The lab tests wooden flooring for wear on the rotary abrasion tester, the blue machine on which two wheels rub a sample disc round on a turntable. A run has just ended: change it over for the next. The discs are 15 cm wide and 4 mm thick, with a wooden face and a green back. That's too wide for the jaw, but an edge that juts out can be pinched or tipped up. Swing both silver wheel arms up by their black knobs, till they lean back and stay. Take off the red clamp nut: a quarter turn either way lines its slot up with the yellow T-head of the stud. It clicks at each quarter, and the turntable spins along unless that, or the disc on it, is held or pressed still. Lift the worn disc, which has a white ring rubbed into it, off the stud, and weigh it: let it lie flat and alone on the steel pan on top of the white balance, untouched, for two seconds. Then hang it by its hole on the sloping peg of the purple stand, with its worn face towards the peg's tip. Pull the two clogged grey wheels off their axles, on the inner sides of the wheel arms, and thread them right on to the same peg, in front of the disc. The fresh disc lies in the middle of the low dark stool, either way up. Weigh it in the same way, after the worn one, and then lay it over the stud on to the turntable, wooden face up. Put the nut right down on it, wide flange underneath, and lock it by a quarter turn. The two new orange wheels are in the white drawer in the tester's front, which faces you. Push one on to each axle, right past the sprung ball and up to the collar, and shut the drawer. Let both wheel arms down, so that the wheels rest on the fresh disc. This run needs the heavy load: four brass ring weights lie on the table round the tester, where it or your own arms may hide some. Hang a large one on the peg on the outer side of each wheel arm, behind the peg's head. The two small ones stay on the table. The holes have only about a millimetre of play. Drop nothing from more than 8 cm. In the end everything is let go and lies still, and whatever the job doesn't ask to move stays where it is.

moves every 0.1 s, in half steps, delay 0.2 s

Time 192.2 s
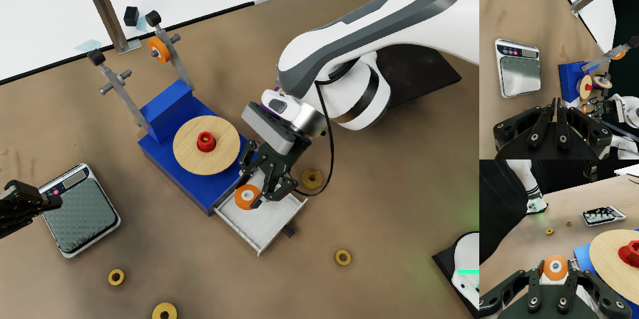C565 R502666307445562444446524580056e604537300 L418648299556571542559430541004e399528180

R497460512482516495490 L572520495480508505500
R500474510488510497490 L538512500488504503500
R500480508490508498490 L536512496490504504500
R496472508486512495490 L550518494490504504500
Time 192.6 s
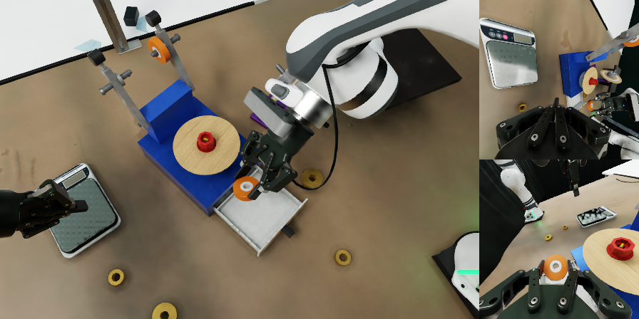C565 R501661309442559444455533583056e606535299 L429651298556577532562436546000e399529183

R495460514482516495490 L574520495486504505500
R500474510488510497490 L542512500492500504500
R498480508488510497490 L534512500494500504500
R494476510484514495490 L548516496492500504500
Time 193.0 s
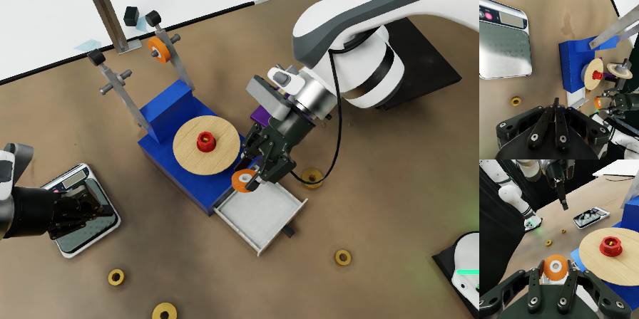C565 R500655312439556444463543583056e608535298 L440654296555580524565441549000e398530187

R491466518484516497490 L574522493490502506500
R496476510490510498490 L544512500496500504500
R496480506488510497490 L536512500496498504500
R492478510484514495490 L550516496494498506500
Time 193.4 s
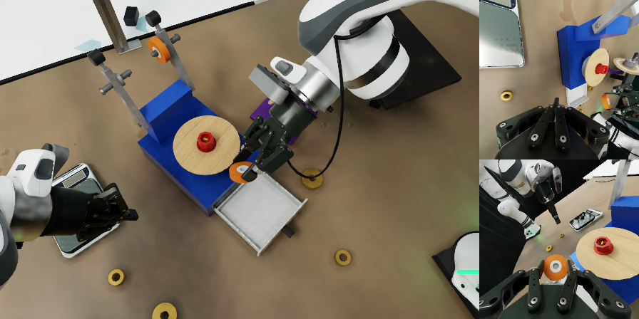C565 R499651315435552445473552581056e609534298 L451657295553582519566445551000e398531192

R489470520482516495490 L574522495494500508500
R493478512490508498490 L544514502
R492482508490508498490 L534512500496498504500
R487482511484514495490 L548514498496498506500
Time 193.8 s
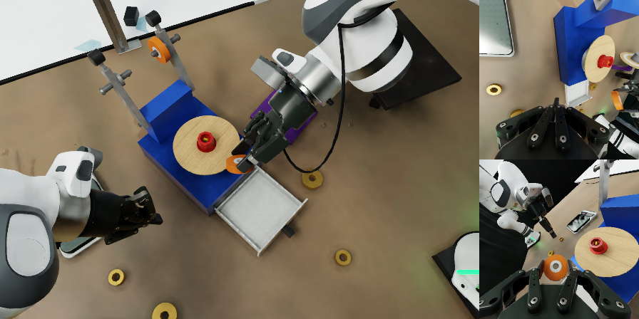C565 R497647318432549446483561577056e610534298 L462661294550585516568450553000e399533197

R483474519482518497490 L576520493496498510500
R489482512490510500490 L546514500498498506500
R489486512490508498490 L536514502498498506500
R483482515484514495490 L544514502498496508500
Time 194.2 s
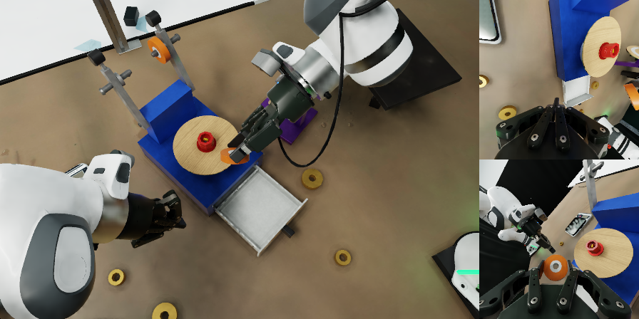C565 R495643321428546448492569572056e610534298 L473664292547587514569454556000e401535201

R479478521482516495490 L576520493497496512500
R487490511490510498490 L548512498500496508500
R485490513490510498490 L534514504500496508500
R479488519486514495490 L544516502499496512500
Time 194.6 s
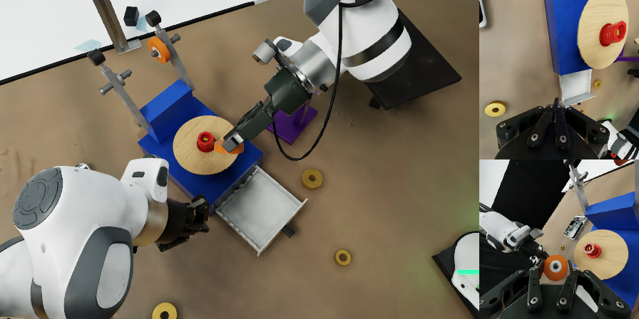C565 R492640324425543450501576565056e610534298 L484667291541590513571459558000e406538205

R473484523484516495490 L578522494497496514500
R483490513490510498490 L552512498500496508500
R483494511490510498490 L532512505502496510500
R477492519484514495490 L540516502501494516500
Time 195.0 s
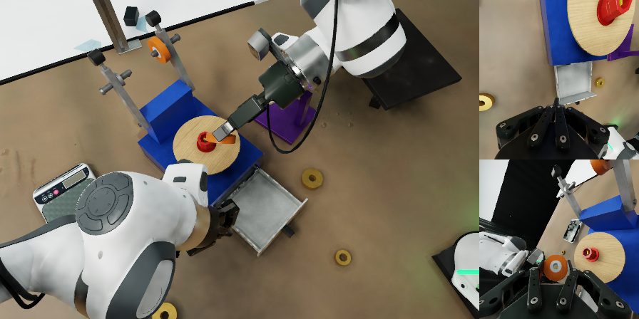C565 R488638328422542453509582557056e609535300 L495670290535593513572465560000e414541207

R471488525482516495490 L578520492501494518500
R481492515490510498490 L552512498501496512500
R481492515490512498490 L532514509503494514500
R473490521484516495490 L540516506503492520500
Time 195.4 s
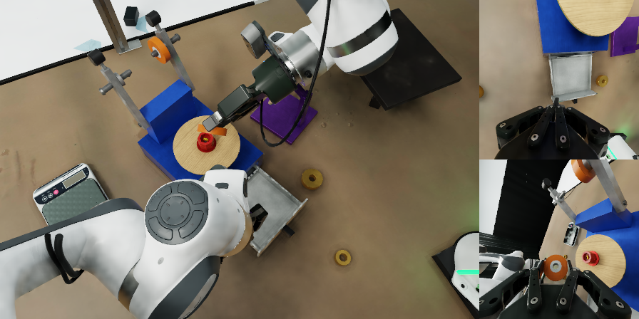C565 R484637332419540456517587547056e608536301 L506673288525596514573472562000e424545208

R471490525484516495490 L570518493505494522500
R467490527480518493490 L570518493507492526500
R465486530476522493490 L554516506509488530500
R473488521486514495490 L540510508505492520500
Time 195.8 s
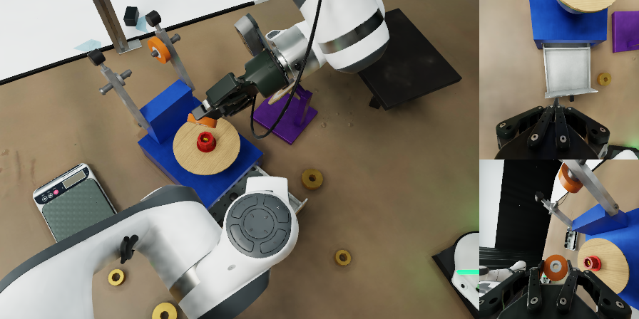C565 R479635336416538461525591534056e606537302 L516676287511598517574481565000e435551208

R471490523486516495490 L548510500507494520500
R467488531476522493490 L542514504509492528500
R454484538474526491490 L566516499510490537500
R454486534474524491490 L578518492510488537500
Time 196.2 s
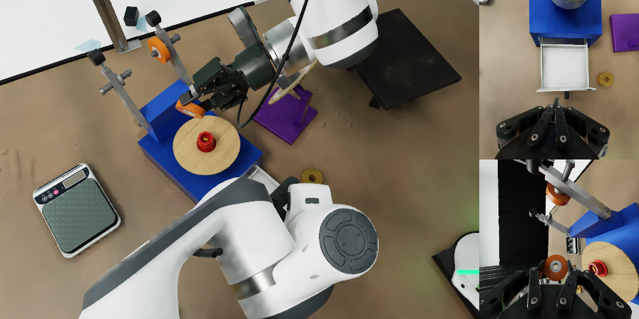C565 R473633342413537467534593516056e604538304 L524679287492597521572491569000e447561207

R456486534476524491490 L538510508507492520500
R458486536474524493490 L511502517502498506500
R458486538474526491490e485514515 L495496512
R458486534474524491490
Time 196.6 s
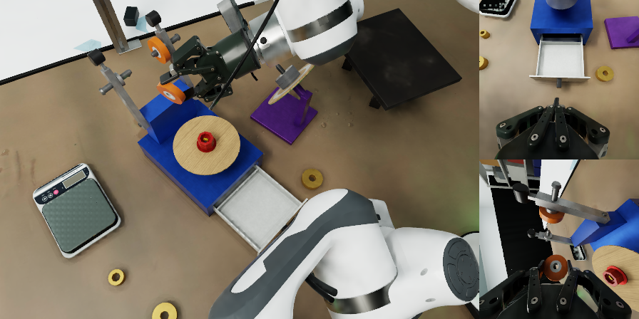C565 R464631350411538476541591491056e600540305 L535682286472593525569501572000e461580205

R473490519486514495490 L504502494
R477492517490510498490 L504502496
R479496521486514495490
R473490523486514495490
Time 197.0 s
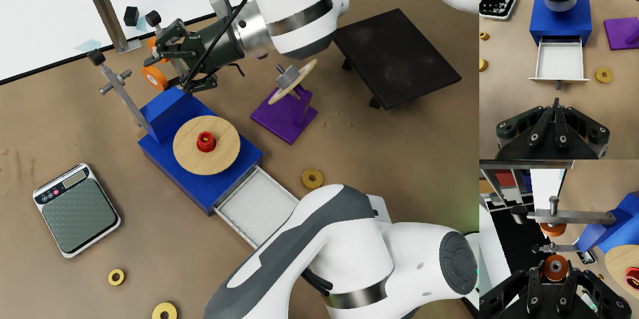C565 R457628356410540484543586471056e597543308 L535681287472593525569501572000e460580206

R482494509492508496490
R490502508
R490506510498502500490
R487510511
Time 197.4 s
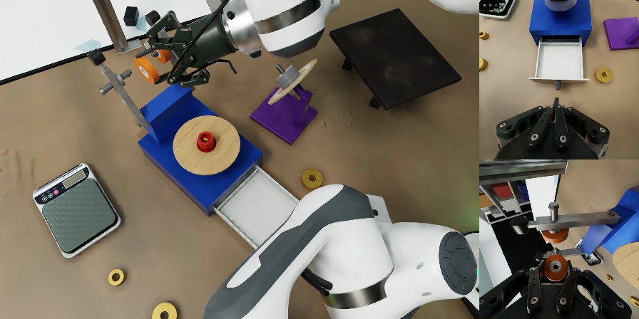C565 R454627359410541488543582462056e595545309 L535682287473593525569501572000e460580206

R488506509
R490504508500502500490
R490504508
R490504506498502498490
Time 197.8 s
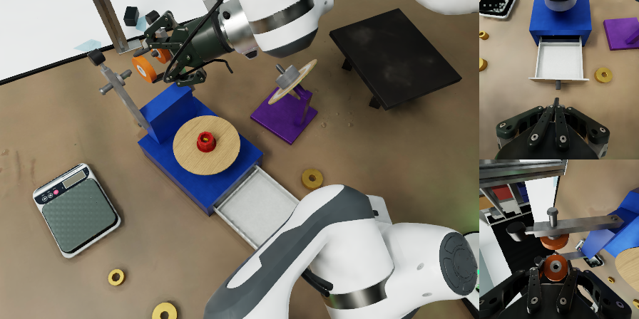C565 R452629361410541488542581460056e594547310 L535682287473593525569501572000e460580206

R494502504
hold
hold
hold
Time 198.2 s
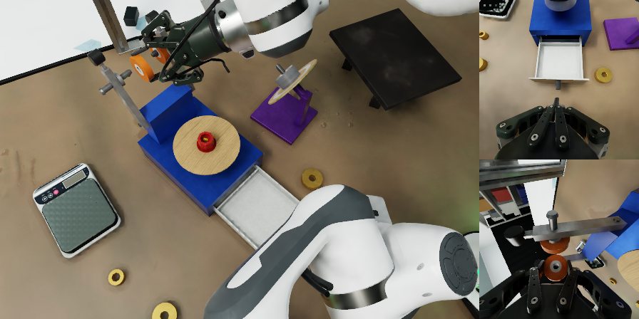C565 R450630362410542489543581459056e592548311 L535682287473593525569501572000e460580206

R496502502
R492506506
R488510509
R488512509
R488508509
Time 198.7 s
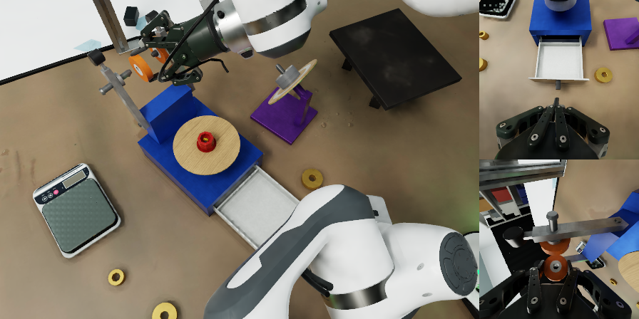C565 R449631363410542489543581459056e592549312 L535682287473593525569501572000e460580206

R488508509
R488508509
R490510510500498500490
R490510510
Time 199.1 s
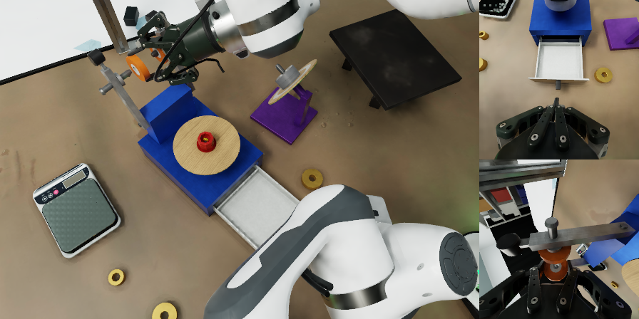C565 R447633365410542489543581459056e590551313 L535682287473593525569501572000e460580206

R490510510
R488506499
R486500491
R487496487
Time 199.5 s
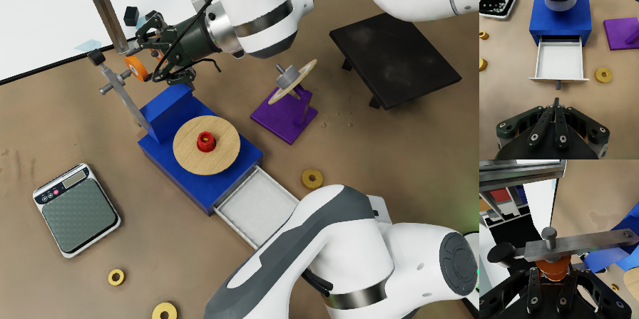C565 R445635367410542488543581459056e588554315 L535682287473593525569501572000e460580206

R487498487
R488500489
R487500487
R487500485
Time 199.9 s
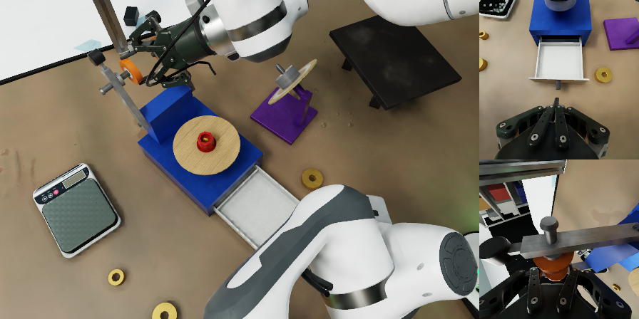C565 R443635364410542488543581459056e586555314 L535682287473593525569501572000e460580206

R487500487
R490500492
R490500492
R490500490
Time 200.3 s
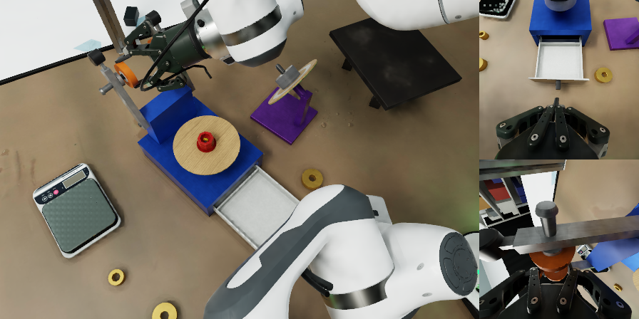C565 R441635362410542488543581459056e585555314 L535682287473593525569501572000e460580206

R490500490
R494500496
R496500496
R496500496
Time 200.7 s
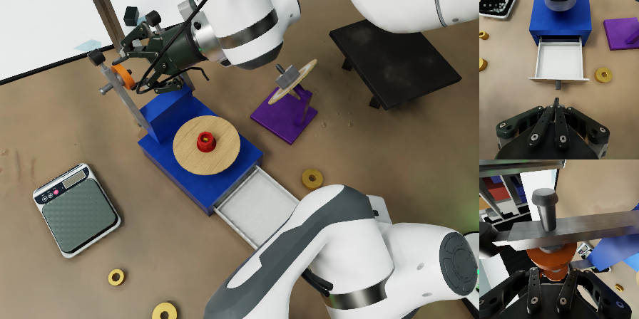C565 R440635361410542488543581459056e585555313 L535682287473593525569501572000e460580206

R496500496
R496500496
R496500494
R496500496
R496500496
R496500496500500502514
R496500496500500502513
R496500496500498502513
R500500500500500500507
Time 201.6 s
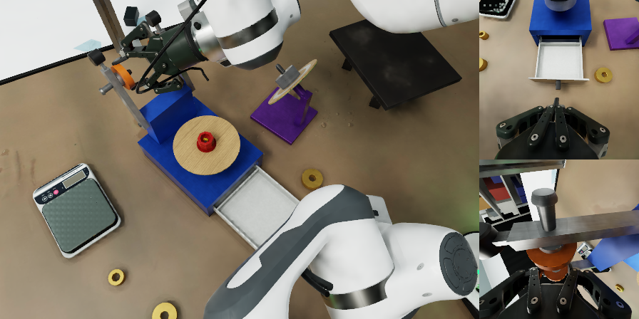C565 R439635361410542488543581459058e585556313 L535682287473593525569501572000e460580206

R504498504
hold
hold
hold
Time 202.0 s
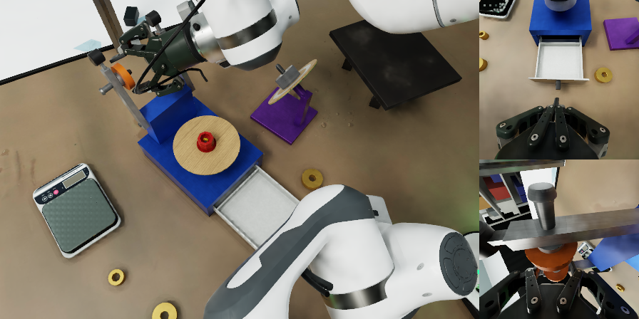C565 R439635361410541488542581459069e585556314 L535682287473593525569501572000e460580206

hold
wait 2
R524484491 L498516504
R547468482 L496530508
R545464480 L498532508
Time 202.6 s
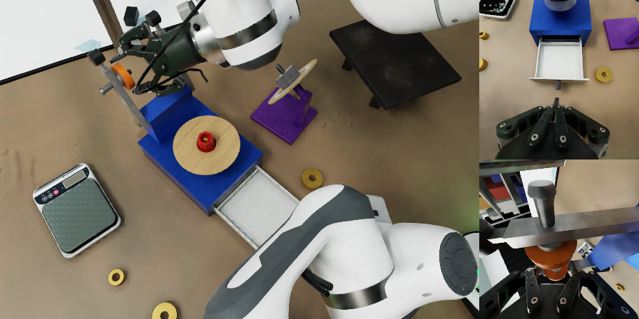C565 R440635360410541488543581459069e586555313 L535682287473593525569501572000e460580206

R537466472 L498528506
R534472464 L498526506
R532470467502498500500 L498526506502498500500
R523474489512494495481 L487516517
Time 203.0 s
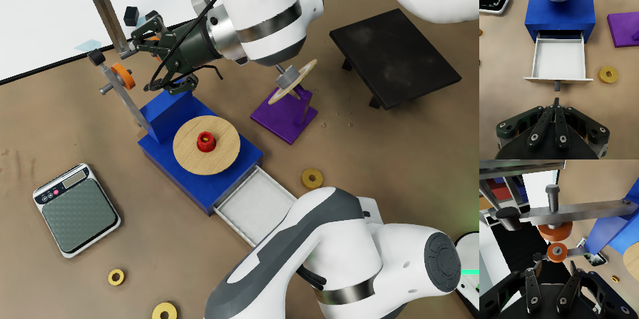C565 R448628356410542488542581459069e592547308 L534688288473593525569501572000e461583207

R512488509523490489481 L477498527
R509496520527488483484 L458494540
R507488520529488483495 L450500546
R501494512517494489500 L467502531
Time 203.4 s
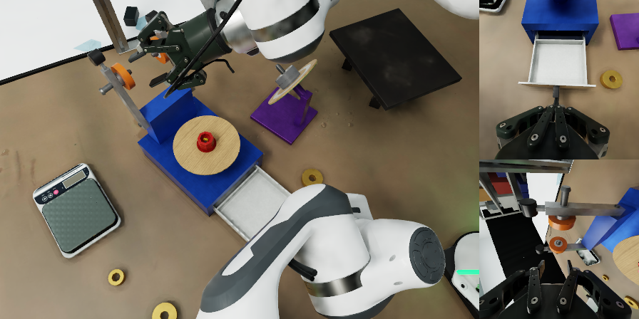C565 R453623354413548489549583471053e596542304 L530690292472593526568500573000e460584208

R502498510514494491500 L469500529
R503500516523490487500 L460498534
R503494516519492489500 L458498538
R501492512519494489500 L456500542
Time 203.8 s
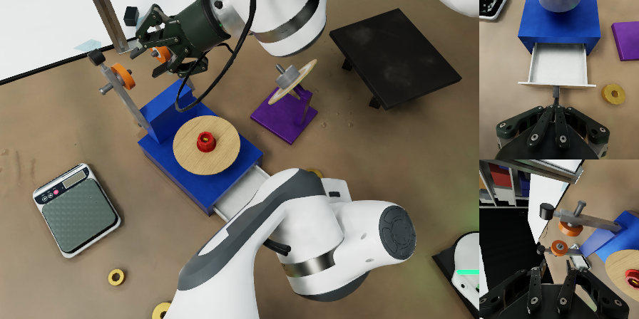C565 R454622357418557492557581488051e596541303 L523691299472593526569500573000e457581211

R505496516525490487500 L460500538
R503496514519494489500 L464500532
R501494514516494491500 L458500538
R505496520523490487500 L456500542
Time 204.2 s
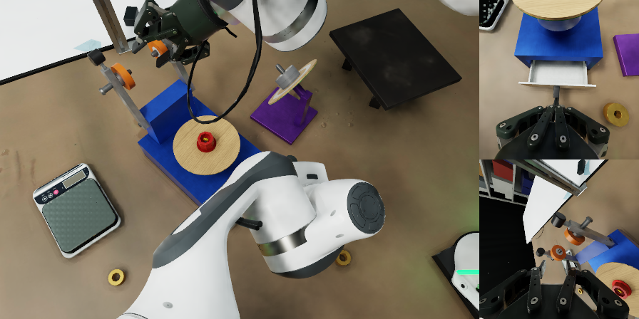C565 R455621361423564496564577504051e596541301 L514691307473593526568500573000e454580215

R503494514519492489500 L462500534
R503494512519492489500 L479500519
R507496518527490485500 L494498504
R507492526531490483500 L494498504
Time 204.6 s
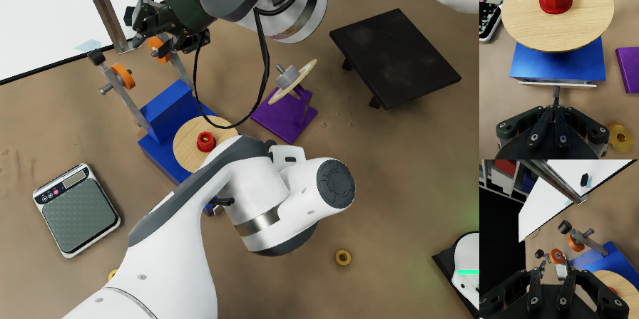C565 R456619364428570502569570519051e595541300 L506691315473593526568500573000e451579218

R503490522531488483500 L488498509
R505492524531488483500 L492500506
R507492524531490483500 L496500504
R507492522529490483500 L496500504
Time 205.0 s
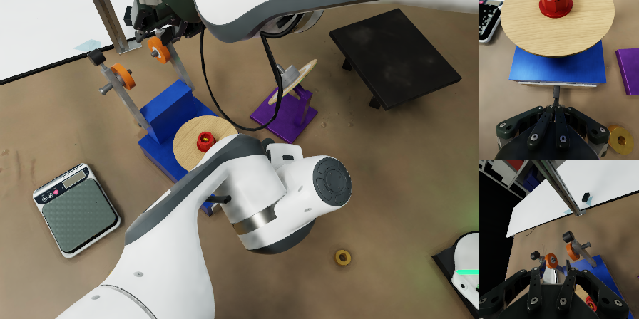C565 R458618369436576512573555540051e594541298 L505691315473593526569500573000e450579218

R507492522531488483500 L496500504
R507490524531488483500 L496500504
R505490524531490483500 L496500504
R505492522529490483500 L496500504
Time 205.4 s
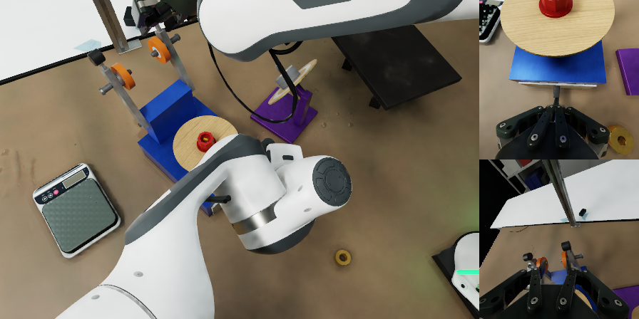C565 R459616373444579524574535558051e593541296 L505691315473593526569500573000e450579218

R503496520523492487500 L496500504
R501496516518494491500 L496500504
R501496516518494491500 L496500504
R501496514518494491500 L496500504
